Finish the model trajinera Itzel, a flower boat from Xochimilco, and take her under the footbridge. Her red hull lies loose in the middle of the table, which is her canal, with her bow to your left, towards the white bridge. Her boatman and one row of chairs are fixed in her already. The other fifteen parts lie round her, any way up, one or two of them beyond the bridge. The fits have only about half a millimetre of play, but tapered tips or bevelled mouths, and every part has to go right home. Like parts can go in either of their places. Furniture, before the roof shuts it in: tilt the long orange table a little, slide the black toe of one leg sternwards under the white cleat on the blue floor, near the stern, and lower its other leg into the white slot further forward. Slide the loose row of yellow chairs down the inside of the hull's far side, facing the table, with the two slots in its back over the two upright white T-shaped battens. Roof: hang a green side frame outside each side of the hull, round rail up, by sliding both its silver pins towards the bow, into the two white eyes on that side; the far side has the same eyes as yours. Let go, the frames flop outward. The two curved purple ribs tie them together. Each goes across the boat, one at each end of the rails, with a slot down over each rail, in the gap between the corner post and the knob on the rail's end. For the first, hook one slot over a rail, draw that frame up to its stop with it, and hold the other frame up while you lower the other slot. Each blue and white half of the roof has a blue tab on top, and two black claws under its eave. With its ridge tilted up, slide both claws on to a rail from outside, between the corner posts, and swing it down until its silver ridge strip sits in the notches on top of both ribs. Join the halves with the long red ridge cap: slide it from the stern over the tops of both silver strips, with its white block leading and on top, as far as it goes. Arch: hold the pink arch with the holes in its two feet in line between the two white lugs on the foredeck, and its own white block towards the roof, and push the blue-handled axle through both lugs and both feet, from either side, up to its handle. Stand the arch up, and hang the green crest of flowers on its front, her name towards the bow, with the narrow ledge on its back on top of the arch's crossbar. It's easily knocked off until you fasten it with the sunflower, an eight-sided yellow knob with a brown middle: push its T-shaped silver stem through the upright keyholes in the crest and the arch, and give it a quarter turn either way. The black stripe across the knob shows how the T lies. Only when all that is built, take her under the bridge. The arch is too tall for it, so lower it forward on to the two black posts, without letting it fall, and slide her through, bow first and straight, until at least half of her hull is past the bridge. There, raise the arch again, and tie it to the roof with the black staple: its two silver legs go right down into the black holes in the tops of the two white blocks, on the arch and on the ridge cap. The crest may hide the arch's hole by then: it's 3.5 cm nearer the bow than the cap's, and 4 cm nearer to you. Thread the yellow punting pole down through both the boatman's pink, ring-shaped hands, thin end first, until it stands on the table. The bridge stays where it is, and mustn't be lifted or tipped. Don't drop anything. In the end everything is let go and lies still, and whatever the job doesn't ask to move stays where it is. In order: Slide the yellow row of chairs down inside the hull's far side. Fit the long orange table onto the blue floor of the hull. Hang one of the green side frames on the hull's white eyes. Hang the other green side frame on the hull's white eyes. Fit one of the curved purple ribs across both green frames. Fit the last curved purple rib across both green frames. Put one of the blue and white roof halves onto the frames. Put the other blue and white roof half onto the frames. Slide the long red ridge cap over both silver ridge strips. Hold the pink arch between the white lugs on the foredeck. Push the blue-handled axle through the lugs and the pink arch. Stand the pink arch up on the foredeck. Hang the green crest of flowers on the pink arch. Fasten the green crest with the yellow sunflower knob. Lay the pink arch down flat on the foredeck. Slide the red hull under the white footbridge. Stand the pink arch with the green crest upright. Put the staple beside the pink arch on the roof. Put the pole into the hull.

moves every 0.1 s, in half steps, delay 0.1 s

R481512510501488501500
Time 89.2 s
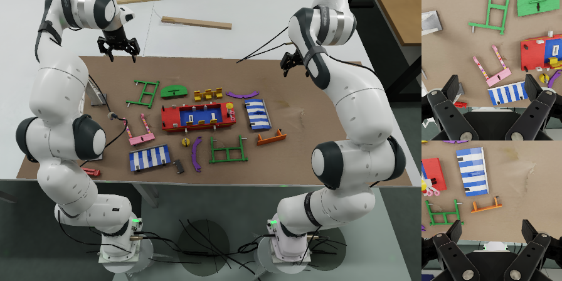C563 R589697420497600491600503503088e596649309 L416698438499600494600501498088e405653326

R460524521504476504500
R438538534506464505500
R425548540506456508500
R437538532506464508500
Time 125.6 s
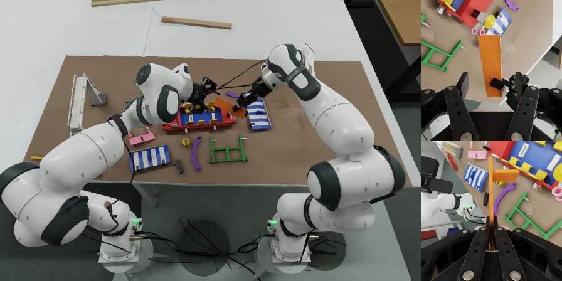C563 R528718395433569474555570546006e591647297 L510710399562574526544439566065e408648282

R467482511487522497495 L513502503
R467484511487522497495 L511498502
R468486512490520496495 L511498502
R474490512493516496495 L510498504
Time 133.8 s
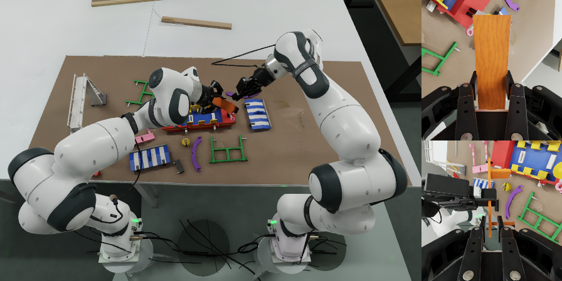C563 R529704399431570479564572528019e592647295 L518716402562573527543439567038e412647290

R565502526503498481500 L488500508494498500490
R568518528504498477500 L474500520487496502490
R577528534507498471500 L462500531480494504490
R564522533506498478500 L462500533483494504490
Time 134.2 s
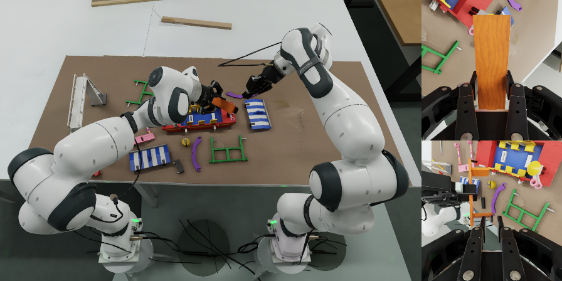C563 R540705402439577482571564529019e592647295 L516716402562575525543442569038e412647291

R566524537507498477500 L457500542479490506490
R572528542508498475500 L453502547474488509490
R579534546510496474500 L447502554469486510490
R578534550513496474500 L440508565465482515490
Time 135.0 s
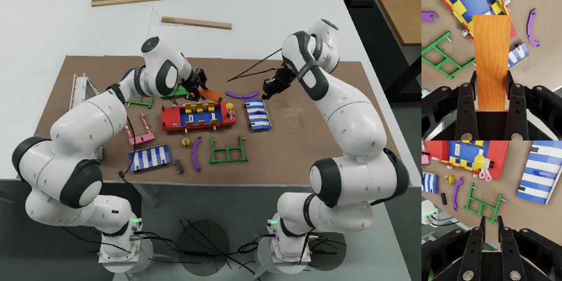C563 R562714407461591486585542533019e593647297 L499719414546588510535471589038e412648302

R504500525 L477566541469468532490
R502500525 L486576533474466533490
R500500524 L493580526478466534490
R498502520 L500584521482466535490
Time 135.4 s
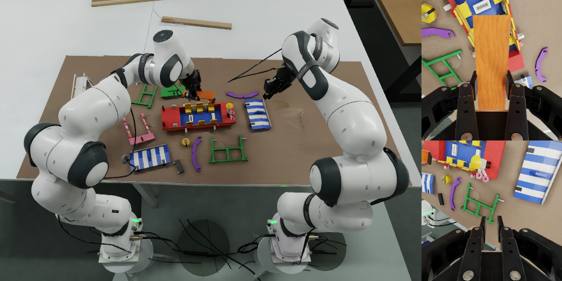C563 R563714409462592487585540534019e593647298 L492729419528596503522490597038e413650314

R498502514 L504586517485466535490
R498502509 L505590515489466536490
L505594515491466537490
L507568514495476527490
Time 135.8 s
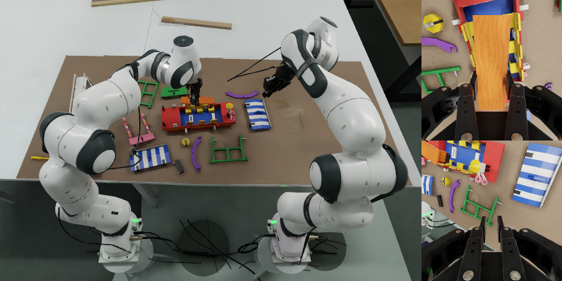C563 R562715411462592487585540535019e593647300 L491742421508600500505500600038e416654324

L507568514497480521490
R503498497 L501564514498484520490
R501500496 L498564511500484518490
R501500496 L501550508501490514490
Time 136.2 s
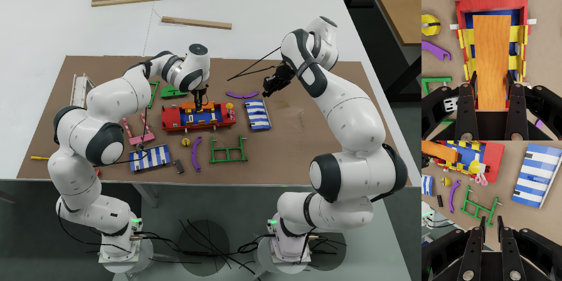C563 R562715411462592487585540535019e593648300 L490753422495600499493501600038e420658332

R501500496 L505544507501494508490
R501500496 L503536505500498506490
R501500496 L505532507
R501500496 L505530507
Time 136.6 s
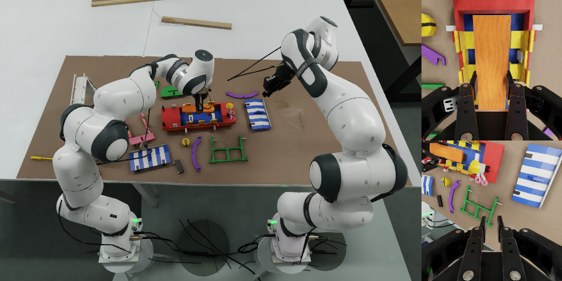C563 R562715411462592487585540535019e593648300 L490760422490599498489501599038e422660335

R501500496 L506526508
R501500496 L508524509
R501500496 L507524507
R501500496 L507526507
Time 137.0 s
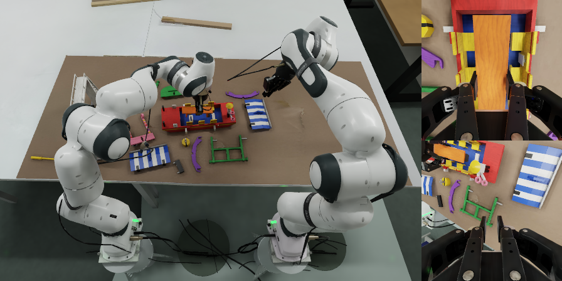C563 R562715411462592487585540535019e593648300 L490763422489599497489502599038e422661336

R501500496 L509526505
R501500496 L507522504
R501502496 L506518502
R500502497 L504512504
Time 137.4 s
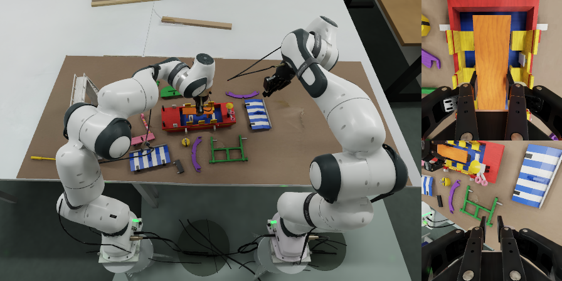C563 R562714411462592488585540535019e593648300 L490765422489599497489502599038e423662337

L503510503
L503508503
L503508503
L503508500
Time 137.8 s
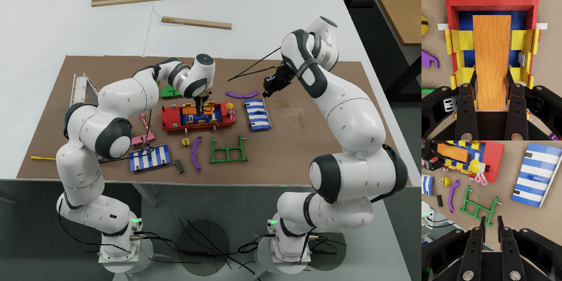C563 R562715411462592487585540535019e593647300 L490766423489599497489501599038e423662338

L501506499
hold
hold
hold
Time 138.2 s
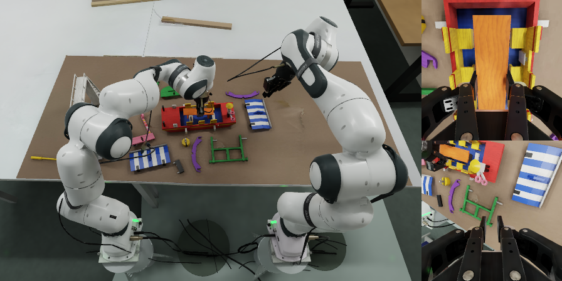C563 R562715411462592487585540535019e593647300 L491767423489599498489501599038e423662337

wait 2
L500502500
L500508500501498499490
L500512500
L501516499
L501518499500498497490
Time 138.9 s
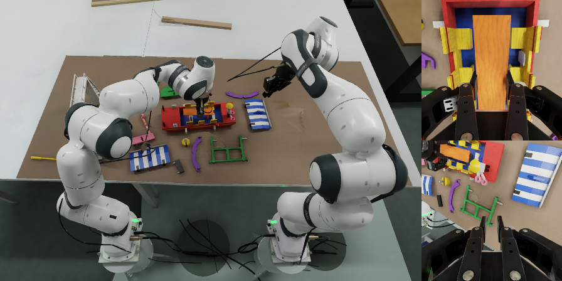C563 R562715411462592487585540535019e593647300 L491768423490599499489500599038e423662338

L503518500
L503514500
L503510500
L504506501
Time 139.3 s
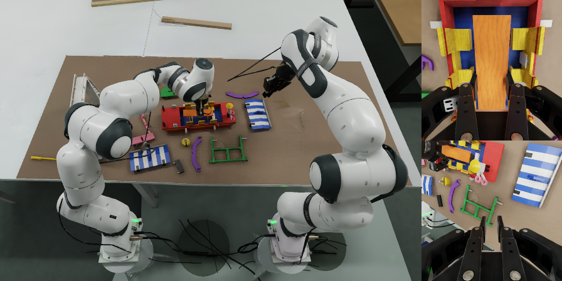C563 R562715411462592487585540535019e593647300 L491770423491600499489500599038e423662338

L504506501
L504504501
L504504501
L504502501
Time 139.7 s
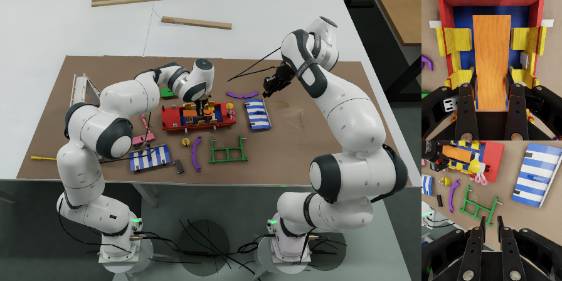C563 R562715411462592487585540535019e593647300 L491770423491600499489500599038e423662338

hold
hold
hold
hold
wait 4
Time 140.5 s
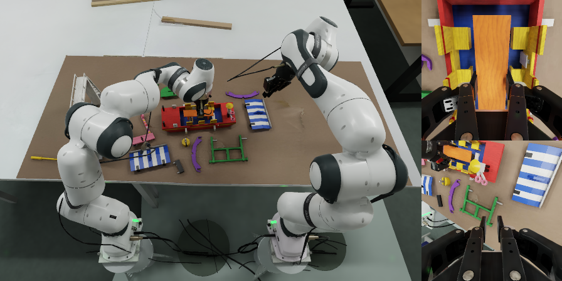C563 R562715411462592487585540535019e593647300 L491771423491600499488500599038e423662338

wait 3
L503500497
L507502498
L510502498500498497490
L514502499
L517502499
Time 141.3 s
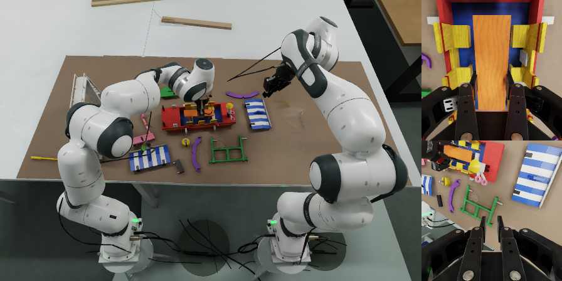C563 R562715411462592487585540535019e593647300 L492771423491600499488500599038e423663339

L518502500
L516502500
L510502501
L506502500
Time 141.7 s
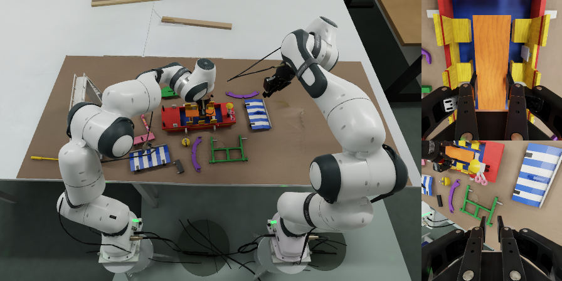C563 R562715411462592487585540535019e593647300 L494771423492600499488500599038e424663339

hold
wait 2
L503504500501500496490
L504506501504502493490
L503506500504502490490
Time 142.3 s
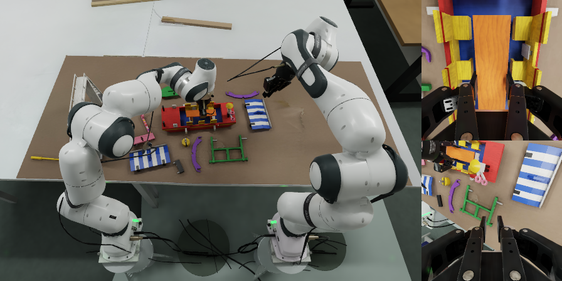C563 R562715411462592487585540535019e593647300 L494771423493600499487500599038e424663339

L497506500504502490490
L493508499503502487490
L491510498503504487490
L490508496504504490490
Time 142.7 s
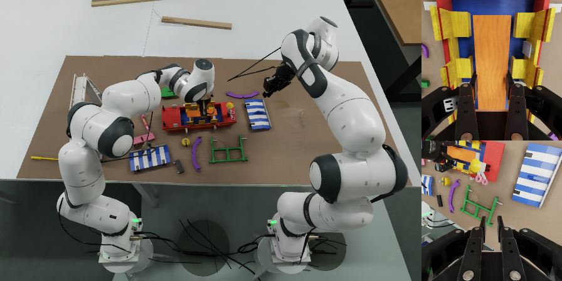C563 R562715411462592487585540535019e593647300 L495771424497600499486500599038e423663339

L490508496504504493490
L490508496502504494490
L490508496502504494490
L490508496503504497490
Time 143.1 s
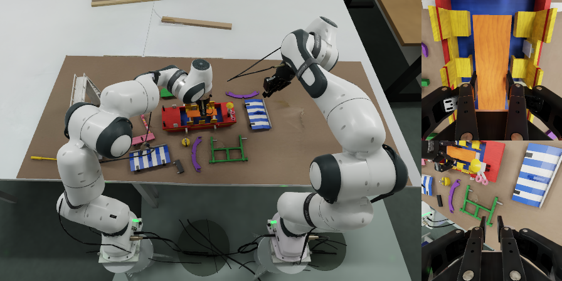C563 R562715411462592487585540535019e593647300 L495771424500600500486500599038e423662338

L490508496
L490508496
L490508496
L490508496
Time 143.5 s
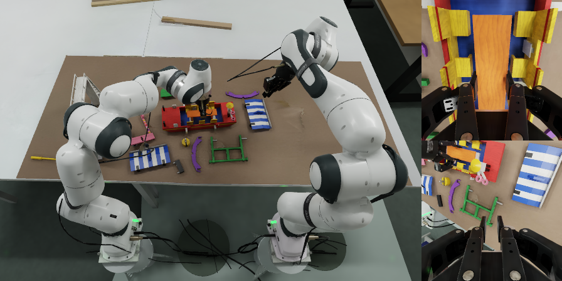C563 R562715411462592487585540535019e593647300 L496771424501600500486500599038e422662338

L490508496
L490508496
L490508496
L490508496
L490510496503504497490
L491512498502504494490
L493512499502502491490
L493514499504502490490
L493514499504502493490
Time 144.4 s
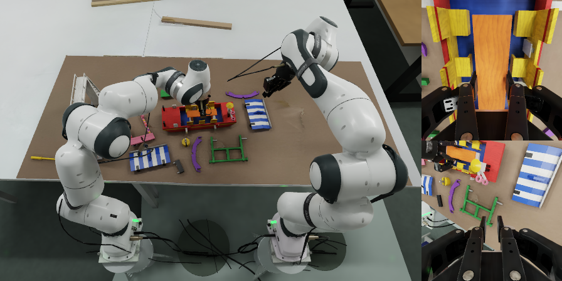C563 R562715411462592488585540535019e593647300 L496771424503600501486499599038e422661337

L493514499504502496490
L493514499
L493514499
L493514499
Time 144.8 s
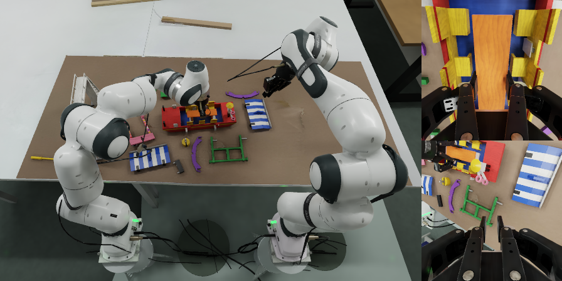C563 R562715411462592488585540535019e593647300 L496771424505600502486498599038e421661337

L493514499
L493514499
L493514499
L493514499
L493514499
L493514499
L493514499
L493514499
L493516499501502496490
L493516499501502493490
L493518499502502491490
L493520499504502490490
L493520499504502493490
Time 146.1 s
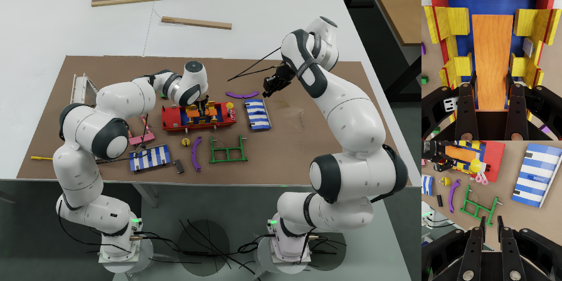C563 R562715411462592488585540535019e593647300 L496771424508600503485498599038e420660336

L493520499
L493520499
L492520501
L492520501
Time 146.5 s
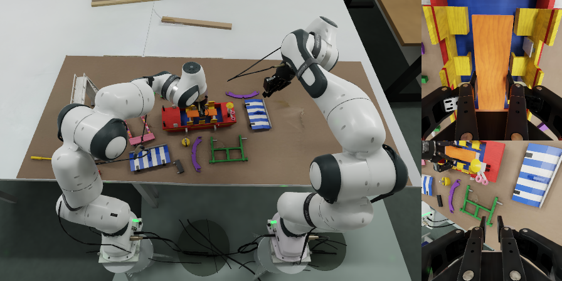C563 R562715411462592488585540535019e593647300 L496771424510599504485498599038e420660336

L492520501
L492520501
L492520501
L492520501
L492520501
L492520501
L492520501
L492520501
L493514499
L493510499
L496506499
L496502499501502501490
L496500499
L493500499
L493502499503502497490
L493504499502502494490
L493506499502502491490
L491510498504502490490
L491510498504502493490
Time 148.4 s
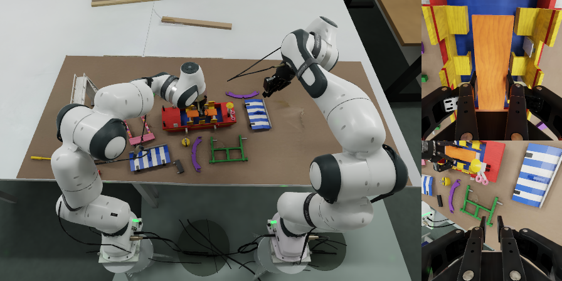C563 R562714411462592488585540535019e593647300 L496771424513599504485498599038e419659335

L491510498502502494490
L491510498
L491510498
L491510498
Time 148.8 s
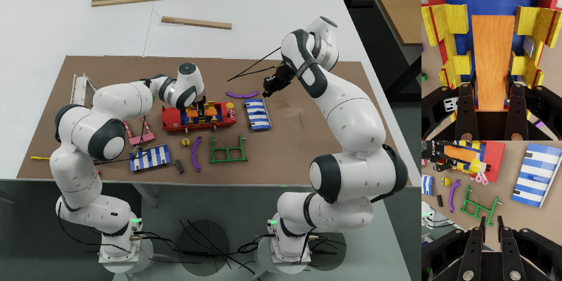C563 R562714411462592488585540535019e593647300 L496771424515599505485497599038e419659335

L491510498
L491510498
L491510498
L491510498
L491510498
L491510498
L491510498
L491510498
L490506496
L489502498
L489502498
L487502497
L484502497
L483504495
L483504495
L483504495
L484504497
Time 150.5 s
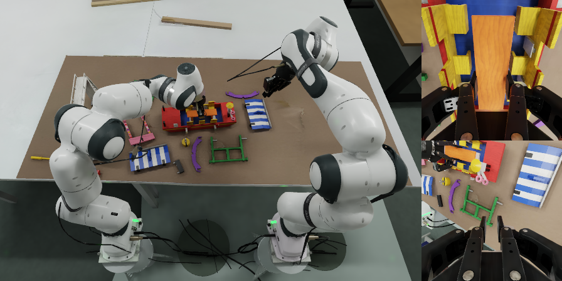C563 R562714411462592488585540535019e593647300 L496772424516599505485498599038e419659335

L484504497
L484504497
L484502497
L487500497
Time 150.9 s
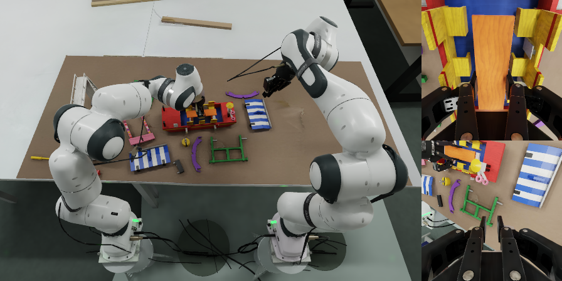C563 R562714411462592488585540535019e593647300 L495772424517598505485497599038e418659334

L490498496
L491498498
L491498498
L494498498
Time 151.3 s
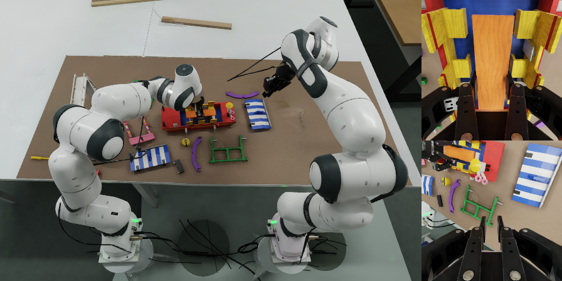C563 R562715411462592488585540535019e593647300 L495772424517598506485497599038e418659334

L497498497
L497498497
hold
hold
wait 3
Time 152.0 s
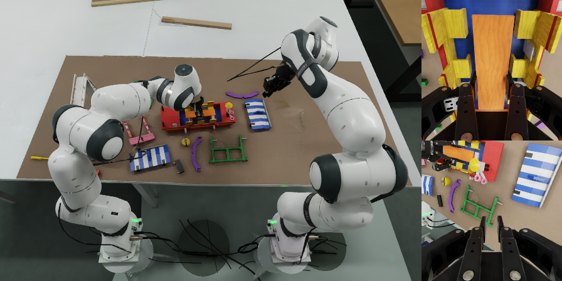C563 R562715411462592487585540535019e593647300 L494772424516599505486497599038e418658334

hold
hold
hold
hold
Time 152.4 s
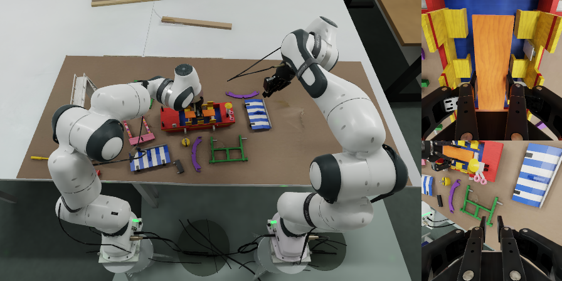C563 R562715411462592487585540535019e593647300 L494772424516599505486497599038e418658334

L504498501
L504498501501502501514
L503498503501502501512
L503498503501502501512
L503498503503500500509
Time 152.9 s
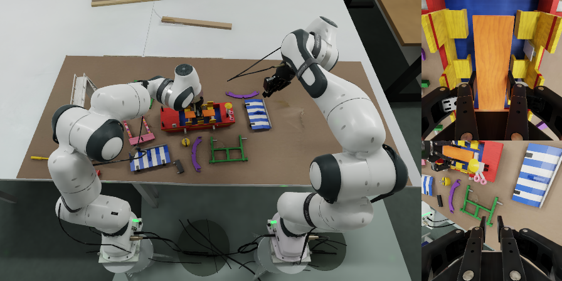C563 R562715411462592487585540535019e593647300 L493772423515599505486498599046e418658334

L506498505
L507498504
L506500505
L506500505
